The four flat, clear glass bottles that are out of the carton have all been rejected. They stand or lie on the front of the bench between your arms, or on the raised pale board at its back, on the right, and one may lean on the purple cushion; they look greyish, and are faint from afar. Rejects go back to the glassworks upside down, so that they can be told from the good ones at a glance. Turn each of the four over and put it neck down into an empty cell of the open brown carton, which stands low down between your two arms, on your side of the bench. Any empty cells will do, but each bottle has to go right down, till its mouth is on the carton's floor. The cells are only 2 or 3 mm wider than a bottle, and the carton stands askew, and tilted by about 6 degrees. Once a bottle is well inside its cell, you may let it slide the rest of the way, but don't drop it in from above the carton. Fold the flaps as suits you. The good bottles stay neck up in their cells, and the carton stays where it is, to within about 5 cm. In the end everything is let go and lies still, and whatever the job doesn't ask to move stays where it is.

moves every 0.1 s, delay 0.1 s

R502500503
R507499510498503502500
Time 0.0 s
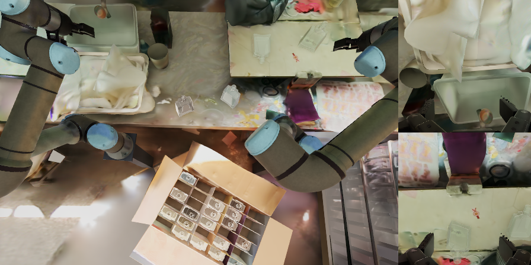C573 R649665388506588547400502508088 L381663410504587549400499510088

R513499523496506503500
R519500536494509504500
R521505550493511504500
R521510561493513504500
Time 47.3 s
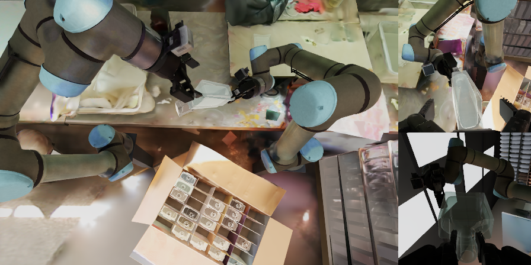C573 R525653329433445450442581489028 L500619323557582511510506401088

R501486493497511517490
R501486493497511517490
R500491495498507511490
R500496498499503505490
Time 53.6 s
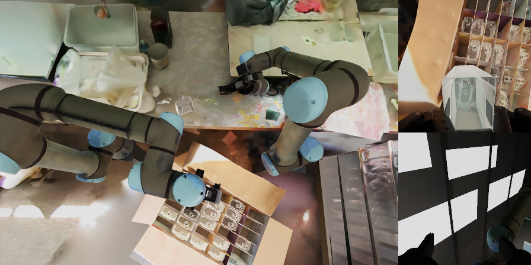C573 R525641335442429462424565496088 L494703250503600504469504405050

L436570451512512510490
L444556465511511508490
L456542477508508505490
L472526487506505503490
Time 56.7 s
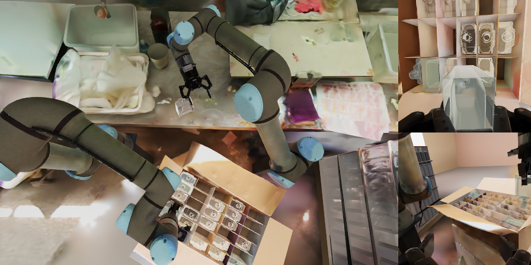C573 R504708349537539416407515466088 L466732230492597523451516414050

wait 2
R495502503507499504500 L499503500
R491505506514498507500 L499506500
R488506508519497510500 L499508500
R489505507518498510500 L499509500
R489505508518498510500 L499509500
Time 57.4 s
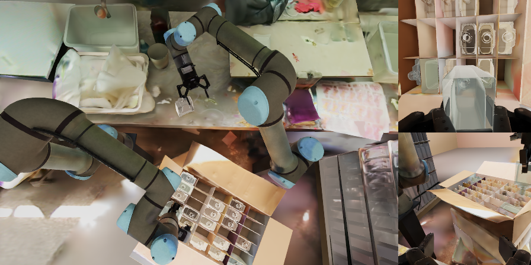C573 R500710351535555424407512466088 L466733230492597522451516414050

R489505508518498510500 L498509500
R488505508519497510500 L498509501
R488505508519497510500 L498510501
R488505508519497509500 L499510502
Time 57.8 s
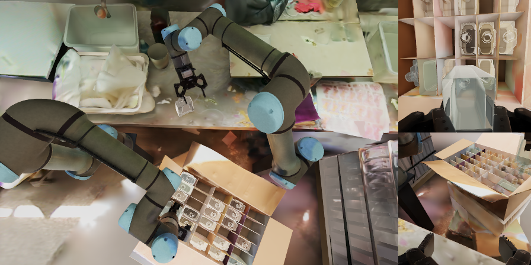C573 R496712355529575441407508465088 L466736230492597522451516414050

R488505508518498509500 L499510502
R488504508518498510500 L499510503
R489504508518498510500 L499511502
R489504508519497510500 L500511502
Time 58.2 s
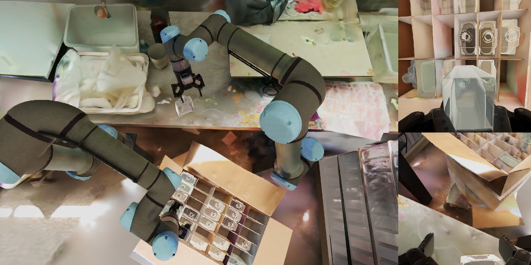C573 R492714358520590461407506464088 L466740231492597522451516414050

R489505508518497509500 L499510502
R492503505512498506500 L499506502
R493502505510499506500 L499506502
R493502505511499506500 L499506502
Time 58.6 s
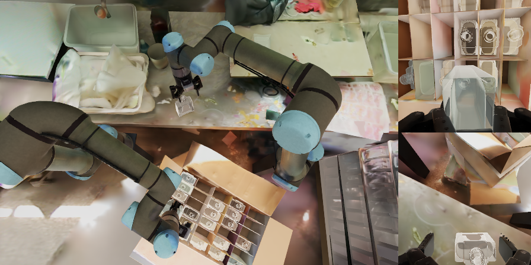C573 R488716360512597480408504462088 L466743231492597522451516414050

R493502505512499507500 L499507502
R493502504511499506500 L499506501
R494502504510499505500 L499506500
R494502504510498505500 L499506500
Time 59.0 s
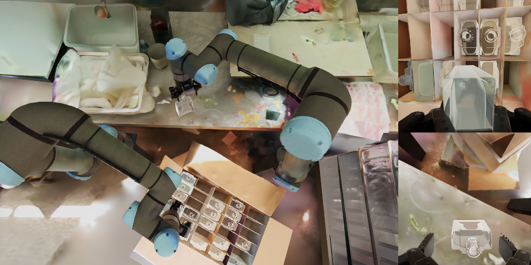C573 R485717362505600494408502461088 L466745232492597522451516414050

R495502504509499504500 L498505501
R495501504508499504500 L498504501
R495501503507499504500 L498504501
R496501503507499504500 L499503500
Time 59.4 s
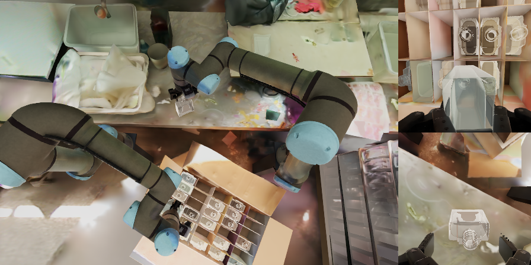C573 R483718364499600505408502460088 L466746232492597523451516414050

R496501502506499503500 L499504500
R497500502505499503500 L499503500
R497500502505499503500 L499503500
R498500502504500502500 L498502500
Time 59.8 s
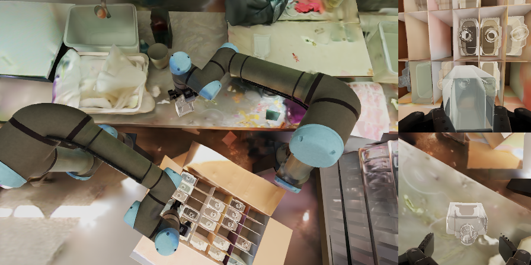C573 R482718365495599513409501459088 L466747232492597522451516414050

R498500502504500502500 L498503500
R498500501503500502500 L498503501
R498501501504499502500 L499503501
R498500501503499502500 L499502500
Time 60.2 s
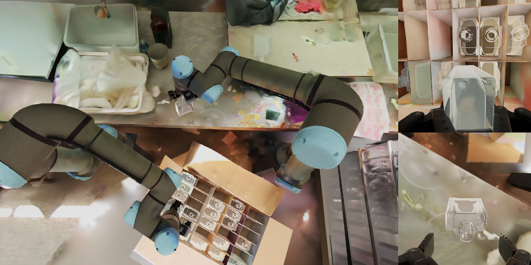C573 R481719365493598517409500459088 L466748232492597522451516414050

R498500502504499502500 L499502500
R498500502503500502500 L499502500
R498501502504500502500 L499502500
R498500501503500502500 L499502500
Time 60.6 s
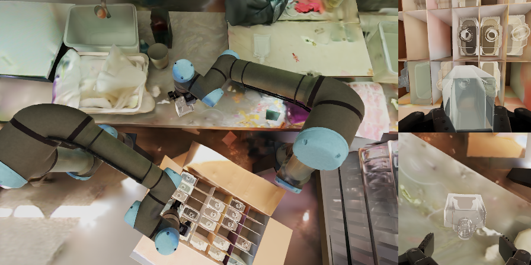C573 R480719366490597521409500458088 L466749232492597523451516414050

R498500501504499502500 L499502500
R498500501504500502500 L499502500
R499500501503500502500 L499502500
hold
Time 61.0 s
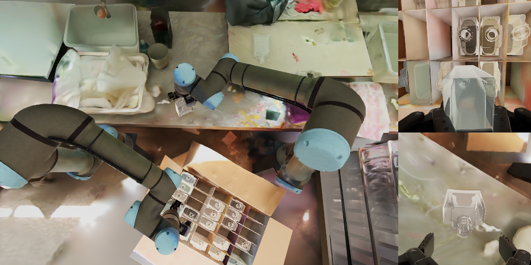C573 R479719367488596526410500457088 L466749232492597523451516414050

hold
hold
hold
R501506501500500499469 L499500499500501500490
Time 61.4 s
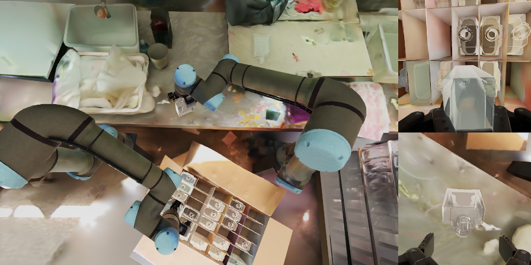C573 R479719367487596526409500458088 L466749232492597523451516414050

R502511501500501499469 L498499497
R502516500500501499469 L499500499498501501490
R502517499500501499485 L501500501496500502490
R500517501500500499493 L503501504493500504490
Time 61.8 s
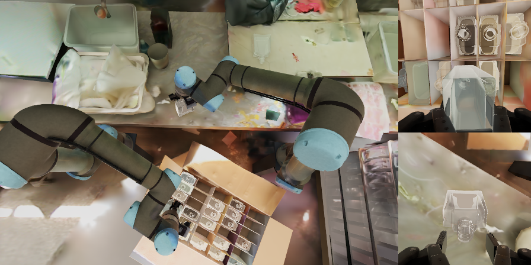C573 R480723367488596527409500458056 L465749232491597522450515414050

R499516502500500500494 L503501505492499504490
R498516504500500500494 L503502506491499504490
R499516504 L503503506492499504490
R499514504 L503504505493500504490
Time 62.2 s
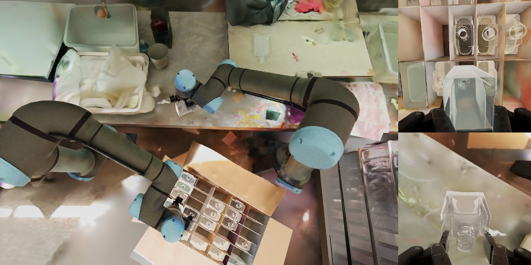C573 R479728368488596527409501458050 L466750233486598512451504413050

R499512503 L503505504495500503490
R499509502 L501508503497500501490
R500507502 L500510502
R500505501 L499513501
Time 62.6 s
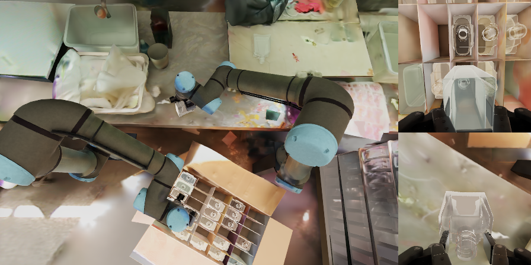C573 R479732369489596527409501458050 L467753235483598506451497413050

R500504501 L499514500
R500503500500500500460 L499515500
R500502500500500500460 L498515500
R500502500500500500460 L499514500
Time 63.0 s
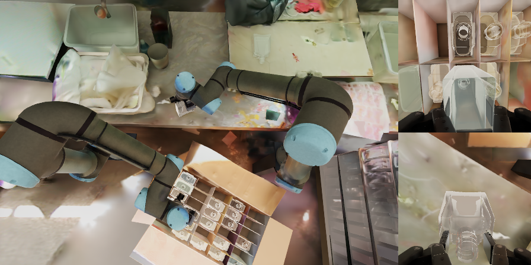C573 R479733369489596527409501458042 L466758235483598506451497413050

R500501500500500500466 L498514500
R500501500500500500473 L499513500
R500501500500500500473 L499511500
R500500500500500500473 L500508500
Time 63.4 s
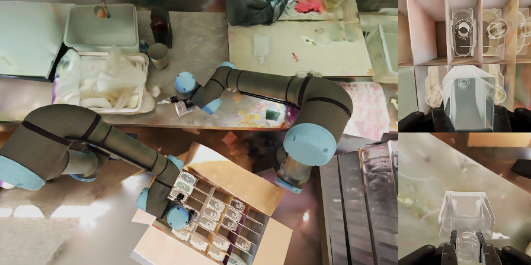C573 R479733369488596527409501458028 L466763235483598506451497413050

L499505500
R500495500 L499503500500499500514
R500489500 L500502500500499500512
R500484500 L500501500500500500512
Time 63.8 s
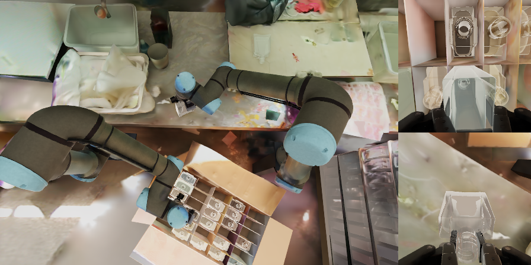C573 R479732369489596527409501458028 L466765235483598506451497413052

R499480501 L500501501500500500508
R499481500
R499481501
R499481501 L501497500
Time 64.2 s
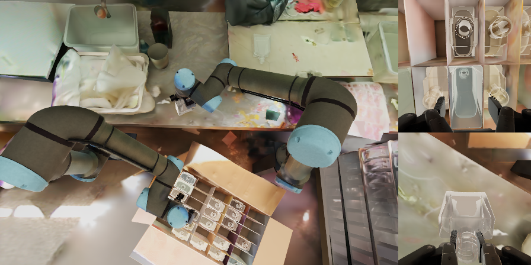C573 R479727369489596527409501458028 L465765235483598506451497413062

R499481501 L501494500
R499481500 L502488499
R499481500 L503485499
R499481500 L504483499500500500526
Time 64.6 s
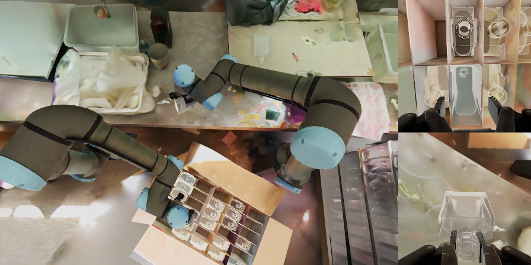C573 R479722369489596527409501458028 L466763235482598506451497413062

R499481501 L504483499500500500526
R499481500 L504483499500500500525
R499481500 L504483499500500500511
R499481500 L504484499
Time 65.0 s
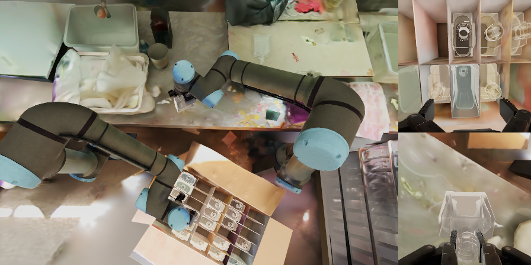C573 R479716369489596527409501458028 L467757234482598506451497413088

R499481501 L504484499
R499486501 L503489499
R500492500 L501494500
R500496500 L501499500
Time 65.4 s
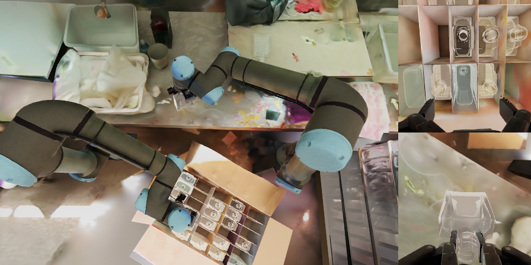C573 R479712369489596527409501458028 L468752234482598507451497413088

R500496500
R499497500
R499497500
R499497500
R500498500
hold
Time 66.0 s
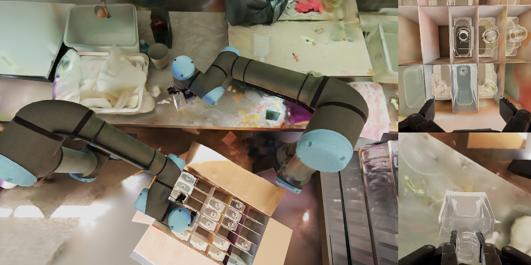C573 R479711369489596527409501458028 L468752234482598506451497413088

hold
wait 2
L507493501499499499500
L528475507497497496500
L557448518494492492500
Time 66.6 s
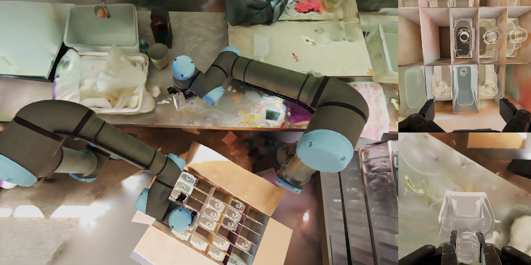C573 R479711369489596527409501458028 L470751234483598506452497412088

L582417535492488488500
L595390556491485484500
L562422542494490489500
L558408557495489487500
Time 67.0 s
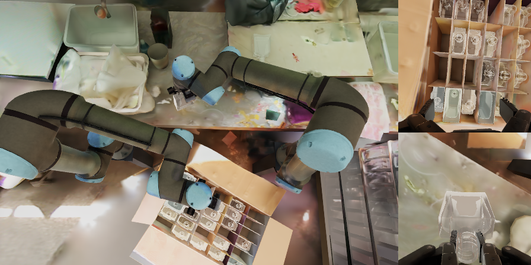C573 R479711369489596527409501458028 L498721248498600495465494407088

L554384578495486484500
L547396571496488485500
L528392577497488484500
L512376589500486482500
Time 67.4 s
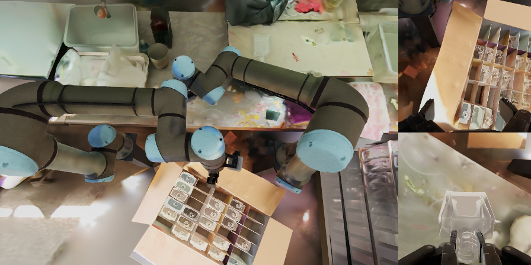C573 R479711369489596527409501458028 L516686271517598490478494403088

L509389580500487483500
L489397571502488485500
L474394569503488484500
L476404561503489486500
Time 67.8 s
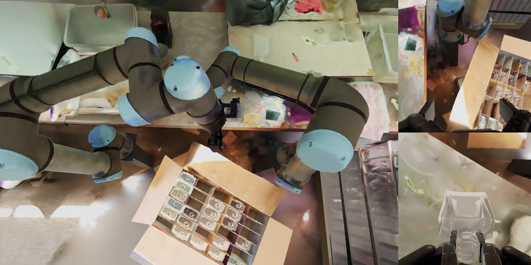C573 R479711369489596527409501458028 L518646300538592495493498400088

L468422545504491488500
L463428537505491489500
L455417541506490487500
L469451520504494493500
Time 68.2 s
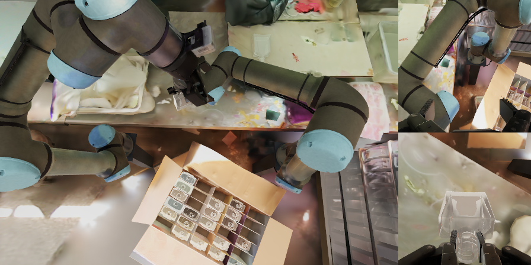C573 R479711369489596527409501458028 L506613320553584507506504400088

L486480508502498497500
L496495500
hold
hold
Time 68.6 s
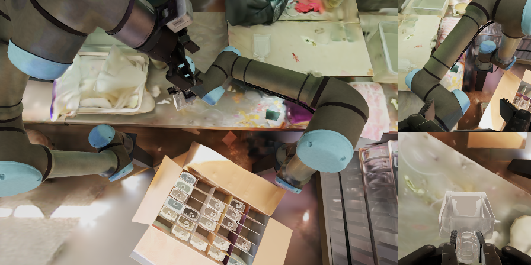C573 R479711369489596527409501458028 L501604323557582511510506401088

hold
R502496499499501502490
R507484496498504507490
R515467492495508515490
R523450486493512523490
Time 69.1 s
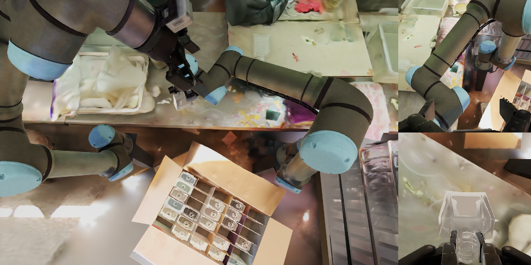C573 R480708368484595526408495461028 L501604323557582511510506401088

R529438480492514529490
R533432472491514533490
R536430465491512535490
R537433458491510535490
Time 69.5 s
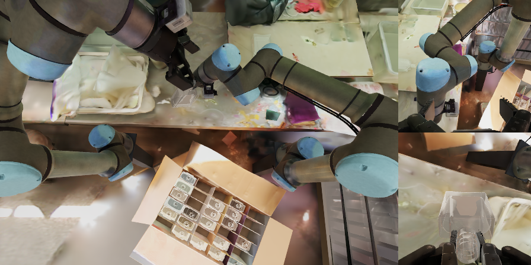C573 R491686359454586521412458479028 L500604323557582511510506401088

R536438454492508532490
R532448453493506529490
R527459457495503524490
R521472465496502519490
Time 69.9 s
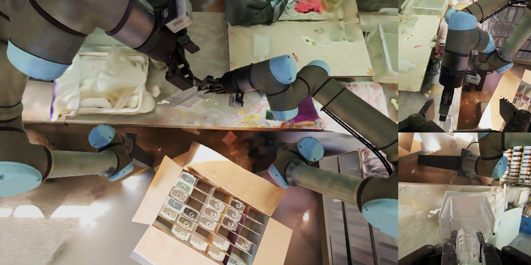C573 R503664343425564520434425492028 L500604323557582511510506401088

R513483478498501511490
R506493490499500505490
R501498498
hold
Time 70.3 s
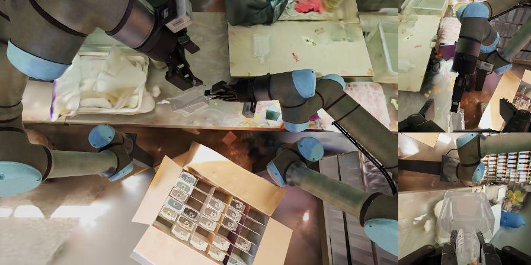C573 R508658335418553519445417494028 L500604323557582511510506401088

hold
hold
R503496499499500507490
R505491498499500515490
R508487497498500521490
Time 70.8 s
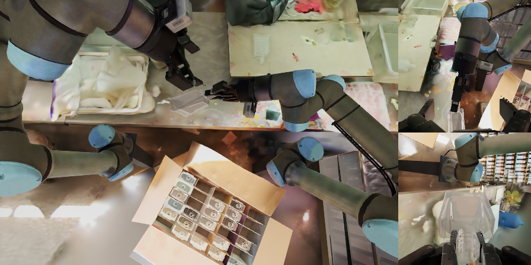C573 R508657335415549519449414494028 L500604323557582511510506401088

R508487497498500521490
R508487497498500520490
R508487497499500520490
R508487496499500520490
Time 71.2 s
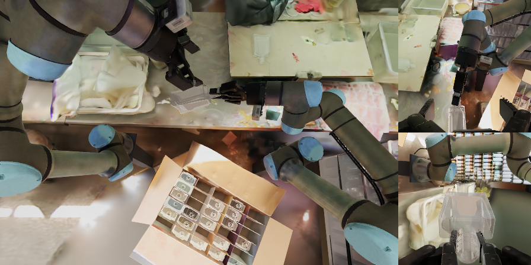C573 R511652334405526518473404496028 L500604323557582511510506401088

R508488497498500520490
R508488497498500520490
R508488498498500520490
R509489497498499520490
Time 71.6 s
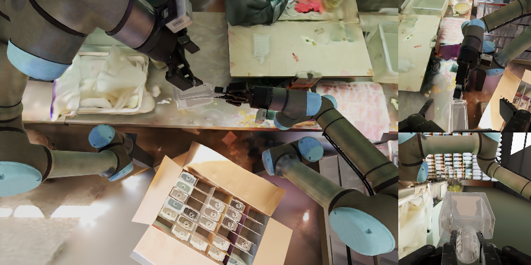C573 R514647332402500518499400497028 L500604323557582511510506401088

R509489498498499520490
R509489498498499520490
R508487498498500520490
R508487497498499520490
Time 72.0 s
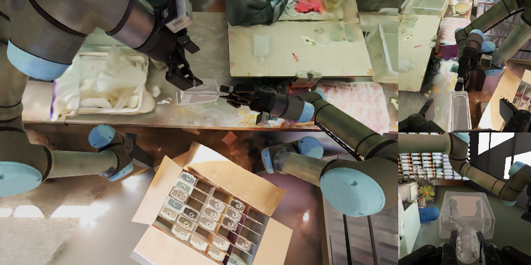C573 R517643331405476517525403499028 L500604323557582511510506401088

R509487497498499520490
R509487498498499521490
R509487498498500520490
R509487497498499520490
